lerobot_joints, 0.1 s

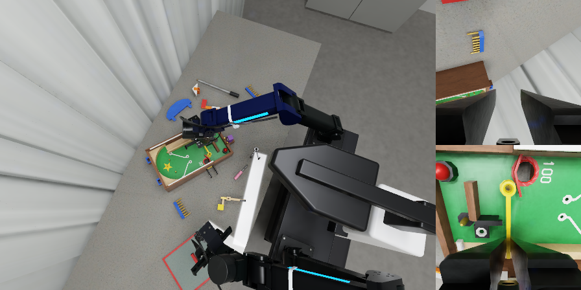R joints 26 143 115 -52 8 61, 470 -32 81, 19 1 -98, 57 81 11, 5. L joints 18 67 29 -2 14 46, 322 313 212, 76 1 -65, 36 82 44, 29. Camera 303 190 962, 11 -26 -96, -92 -39 0
{"right_j1.pos": 25.5, "right_j2.pos": 142.8, "right_j3.pos": 115.1, "right_j4.pos": -51.6, "right_j5.pos": 7.8, "right_j6.pos": 60.6, "right_grip.pos": 5, "left_j1.pos": 17.7, "left_j2.pos": 66.9, "left_j3.pos": 28.7, "left_j4.pos": -2.2, "left_j5.pos": 13.8, "left_j6.pos": 46.2, "left_grip.pos": 35}

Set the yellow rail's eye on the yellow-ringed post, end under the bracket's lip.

{"right_j1.pos": 25.7, "right_j2.pos": 143.1, "right_j3.pos": 115.3, "right_j4.pos": -51.7, "right_j5.pos": 9.3, "right_j6.pos": 60.5, "right_grip.pos": 0, "left_j1.pos": 17.6, "left_j2.pos": 66.7, "left_j3.pos": 29.2, "left_j4.pos": -2.2, "left_j5.pos": 13.6, "left_j6.pos": 45.8, "left_grip.pos": 35}
